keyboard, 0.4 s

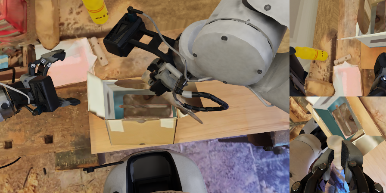R 20 448 128, -37 93 4, 52 17 84, 12. L -181 541 164, 78 41 47, 17 59 -79, 119. Camera 801, 0 98 20, 100 0 0

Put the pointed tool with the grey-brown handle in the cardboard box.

R> a59 f10 s3 i7 q19 j3 x12
